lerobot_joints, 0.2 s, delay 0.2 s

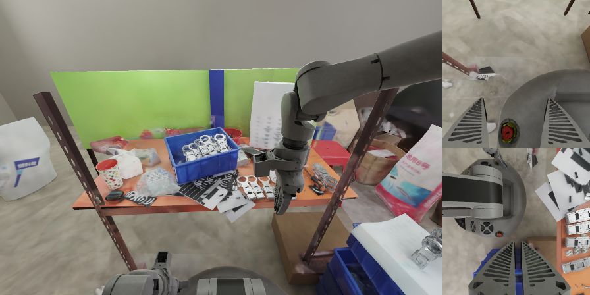R joints 49 -44 -123 -123 58 -63 40, 271 -155 126, 0 0 -100, 100 0 0, 11. L joints 95 -1 1 -114 1 65 0, 215 224 -228, 41 0 -91, 0 -100 0, 119. Base. Camera -120 24 587, 86 1 -51, 0 -100 -1
{"right_j1.pos": 48.9, "right_j2.pos": -43.9, "right_j3.pos": -122.6, "right_j4.pos": -123.3, "right_j5.pos": 57.9, "right_j6.pos": -62.8, "right_j7.pos": 40.4, "right_grip.pos": 9, "left_j1.pos": 94.9, "left_j2.pos": -0.7, "left_j3.pos": 0.5, "left_j4.pos": -114.4, "left_j5.pos": 0.8, "left_j6.pos": 65.2, "left_j7.pos": 0.2, "left_grip.pos": 99, "forward.pos": 0.0, "left.pos": 0.0, "turn_left.pos": 0.0}

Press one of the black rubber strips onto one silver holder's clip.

{"right_j1.pos": 48.9, "right_j2.pos": -43.9, "right_j3.pos": -122.6, "right_j4.pos": -123.3, "right_j5.pos": 57.9, "right_j6.pos": -62.8, "right_j7.pos": 40.4, "right_grip.pos": 10, "left_j1.pos": 94.9, "left_j2.pos": -0.7, "left_j3.pos": 0.5, "left_j4.pos": -114.4, "left_j5.pos": 0.8, "left_j6.pos": 65.2, "left_j7.pos": 0.2, "left_grip.pos": 99, "forward.pos": 19.0, "left.pos": 4.9, "turn_left.pos": 0.0}
